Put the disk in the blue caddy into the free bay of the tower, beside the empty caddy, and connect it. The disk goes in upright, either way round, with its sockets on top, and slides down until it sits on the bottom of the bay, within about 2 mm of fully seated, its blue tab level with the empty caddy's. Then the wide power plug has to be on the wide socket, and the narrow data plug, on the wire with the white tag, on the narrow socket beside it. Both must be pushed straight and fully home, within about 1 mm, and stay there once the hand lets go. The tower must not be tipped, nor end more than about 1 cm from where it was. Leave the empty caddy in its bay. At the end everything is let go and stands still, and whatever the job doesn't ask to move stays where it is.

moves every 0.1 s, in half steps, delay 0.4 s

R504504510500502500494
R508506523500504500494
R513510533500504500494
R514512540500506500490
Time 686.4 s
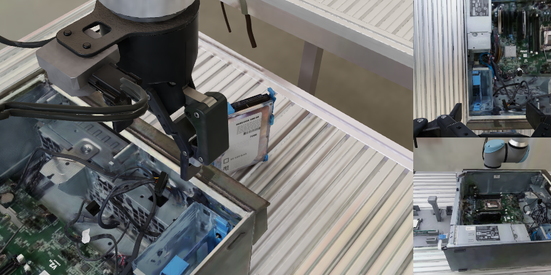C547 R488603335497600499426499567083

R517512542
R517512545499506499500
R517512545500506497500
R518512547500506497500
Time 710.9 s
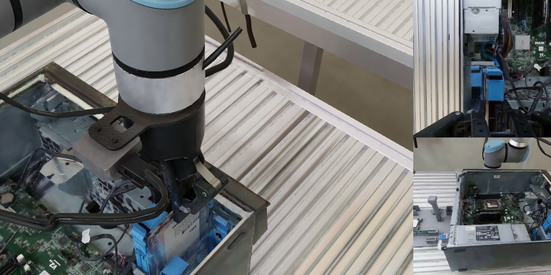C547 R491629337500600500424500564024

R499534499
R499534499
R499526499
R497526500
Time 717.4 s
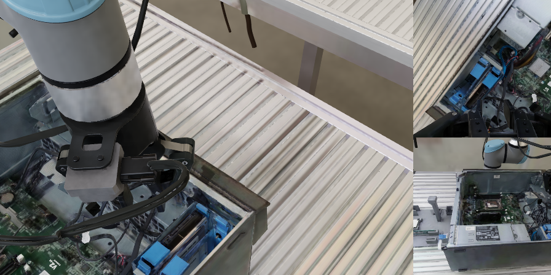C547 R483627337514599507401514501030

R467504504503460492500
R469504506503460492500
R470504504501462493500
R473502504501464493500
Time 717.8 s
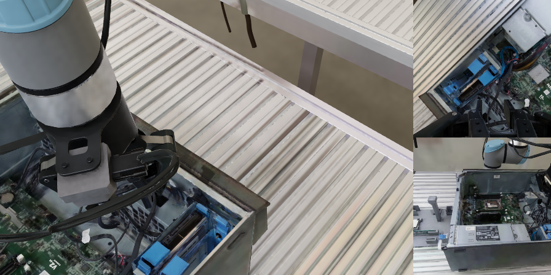C547 R479626338516598509403517486030

R475502503501468493500
R476502504501470493500
R477504503501472493500
R480504503501476493500
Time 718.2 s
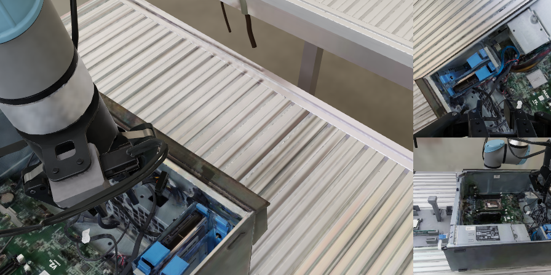C547 R476627338518598513407521470030

R480504503500478494500
R483504503501480496500
R484502504501482496500
R486502503500484497500
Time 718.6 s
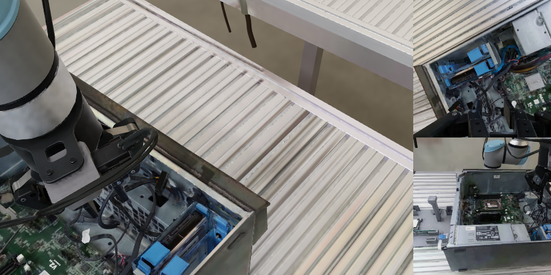C547 R473627338519597515412524458030

R489502503500486497500
R490502501500486497500
R490504501501488499500
R490504501501488499500
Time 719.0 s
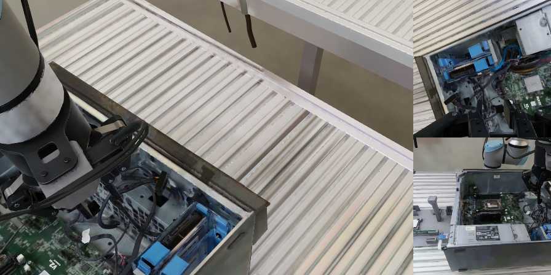C547 R470627339520597517417526450030

R490504501501488499500
R490502501501488499500
R492502503500488497500
R492502503501490496500
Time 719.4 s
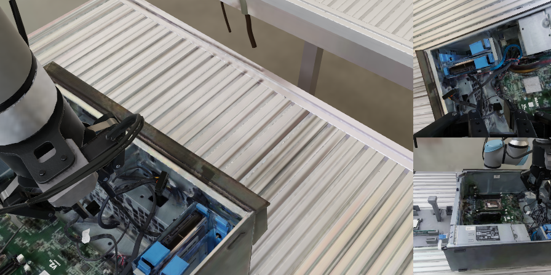C547 R469627339520596518420526446030

R492502503501490496500
R490504501501490496500
R490504501501490499500
R490504501501490499500
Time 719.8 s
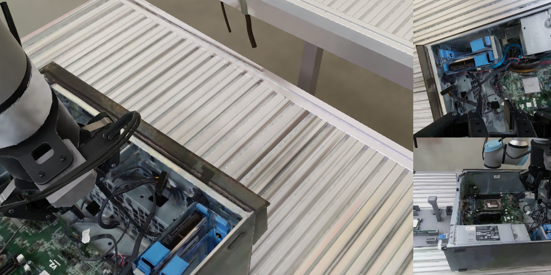C547 R468627339519596519423527442030

R493504501501492499500
R496502501501494499500
hold
hold
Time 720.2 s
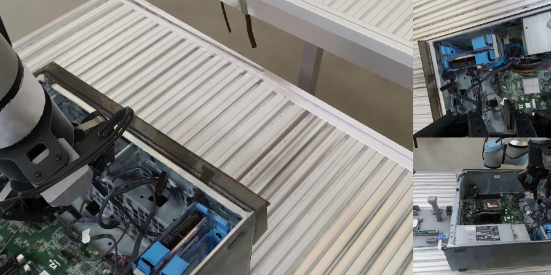C547 R467627339520596520426528439030

hold
hold
R501506501
R501510501
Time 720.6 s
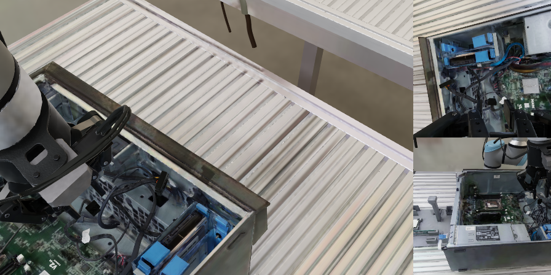C547 R467627339520596521428529437030

R503512503
R503514503501500501500
R503516503
R504516504
R504514504504500501500
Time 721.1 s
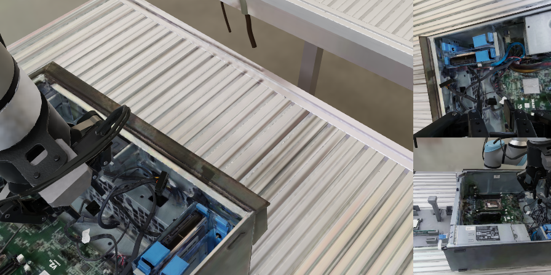C547 R467627339520596522428529437030

R503512503
R503512503
R501510504
R503510503
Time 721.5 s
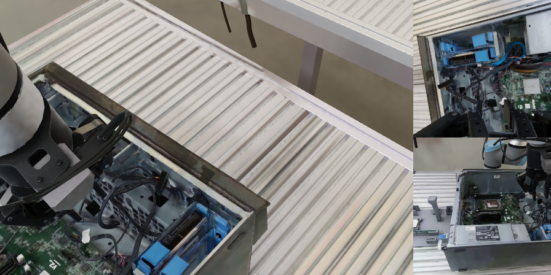C547 R467628339520596522428529437030

R503510503
R503512503
R503512503
R503512503
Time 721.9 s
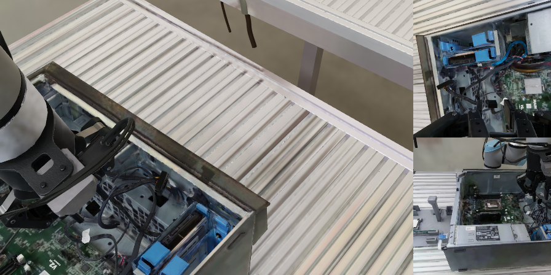C547 R467629340520595523428530438030

R501512504
R501512504
R501510504
R503508503500500500470
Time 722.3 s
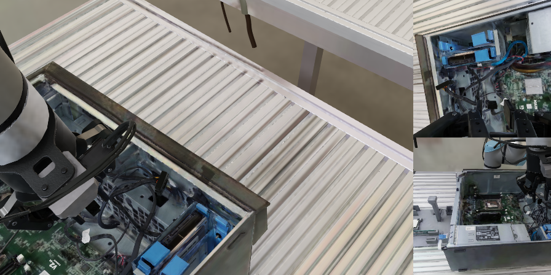C547 R467630340520595523428530438030

R503506503500500500470
R503504503500500500470
R501504501
R501504501500500500481
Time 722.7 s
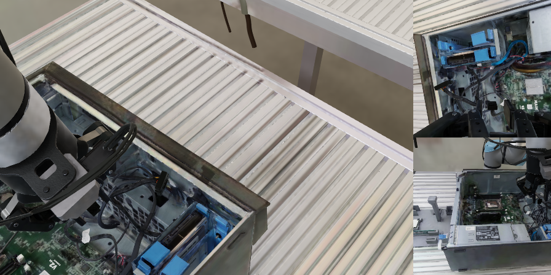C547 R467631340520595523428530438030

R501504501500500500487
R501502501500500500487
R501502501500500500487
hold
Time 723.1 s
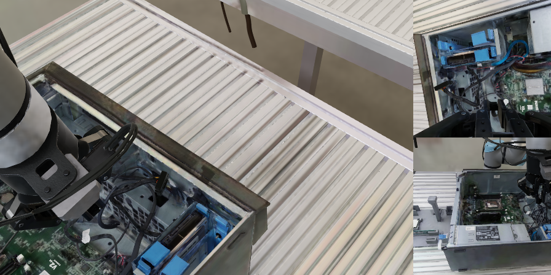C547 R468632340520595523428530438013

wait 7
R511502500496498504490
R523502497493496507490
R534502497490494510490
R541500496487492510490
R547500496486492511490
R547500496486492511490
R547500496486490511490
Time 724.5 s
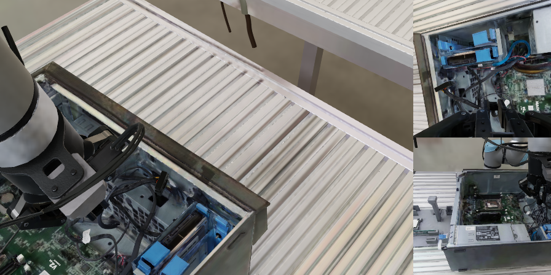C547 R469632340518596522428528437013

R548500497486490511490
R547500496486490511490
R547500496487490510490
R544500496487492510490
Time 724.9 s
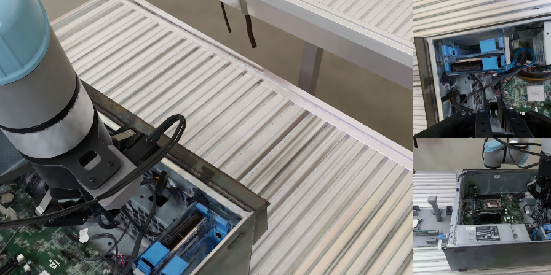C547 R474633340513598518429522433013

R541498496489492508490
R537498497490494507490
R528498497492494506490
R524502499493496504490
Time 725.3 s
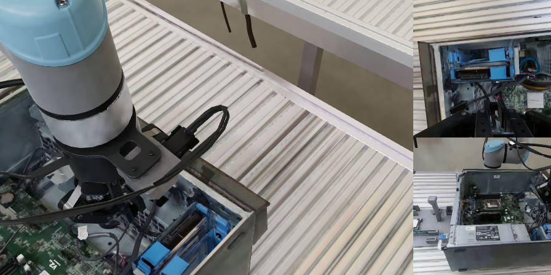C547 R479633340508599513431515429013

R520506497493496504490
R517510497493496504490
R517512497493496504490
R514512497494496503490
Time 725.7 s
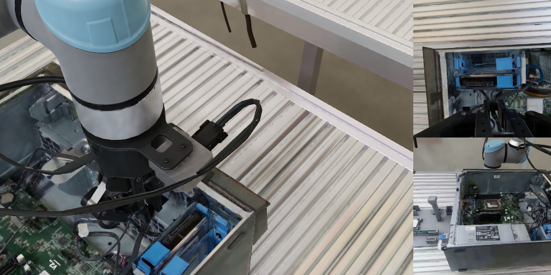C547 R484633340504600509433509427013

R514510497496498504490
R511510497
R511508497497498503490
R511508497
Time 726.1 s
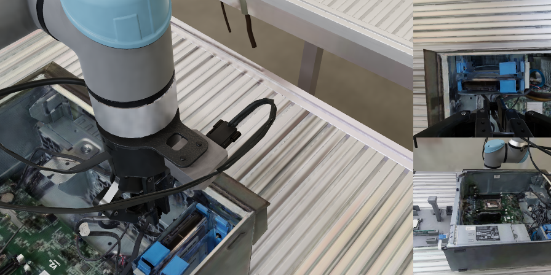C547 R486634340502600506434506425013

R508506497496498501490
R508506497
R508504497
R507504499496498501490
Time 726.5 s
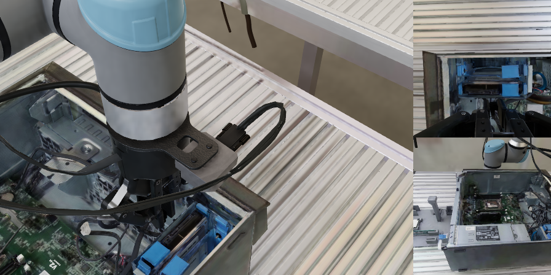C547 R487636340501600505434504425013

R507504499
R507504499
R506504497
R506504497499498501490
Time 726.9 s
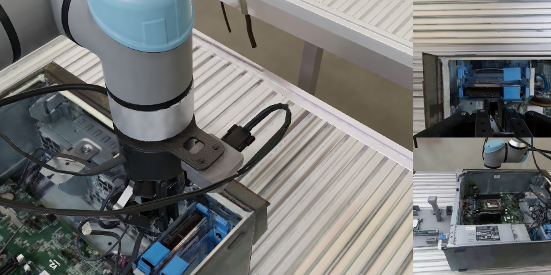C547 R488637340500600504435503424013

R506504497
R507504499
R507504499497498503490
R507504499
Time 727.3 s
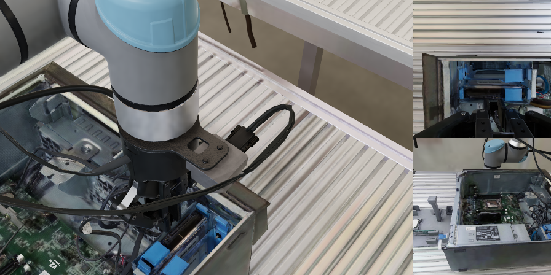C547 R489638340499600503435502424013

R506502497
R506500497
R503498497
hold
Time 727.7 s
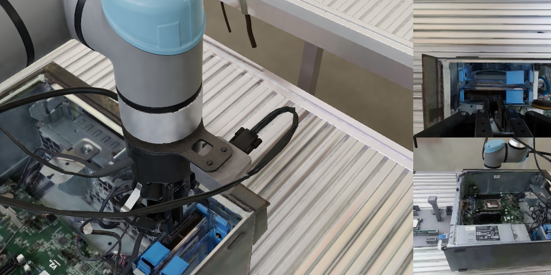C547 R489638340499600503436501423013

hold
hold
R501500499
R501504499
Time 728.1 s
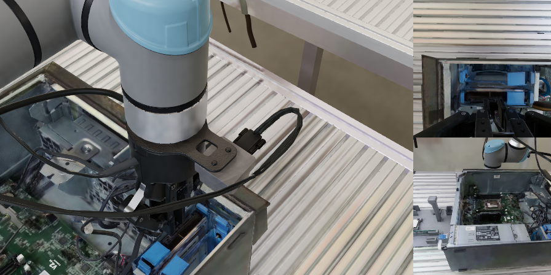C547 R490639339498600502436500423013

R501508499
R501510499
R500510500
R500512500
R500512500
R499512501
R499510501
R499510501
R500510500
